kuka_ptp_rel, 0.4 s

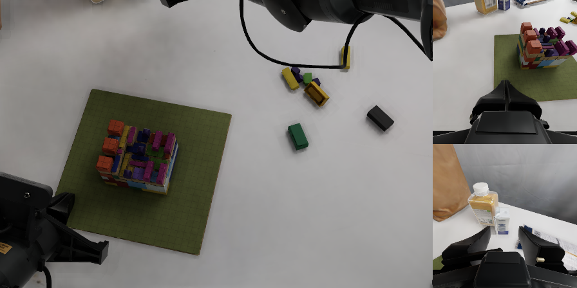R joints 35 122 -70 -13 -16 9, 524 -92 112, 79 36 -49, 41 -91 0, 57. L joints -32 103 -15 1 -43 2, 271 132 13, 62 -39 -68, -54 -84 0, 0. Camera 8 -3 688, 39 -9 -92, -27 -96 -2

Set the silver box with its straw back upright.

R: PTP_REL {A1 0.63, A2 3.38, A3 -4.06, A4 0.52, A5 0.76, A6 -0.25}
R: GRIP(57.7)
L: PTP_REL {A1 -0.11, A2 0.00, A3 0.02, A4 -0.12, A5 -0.01, A6 0.02}
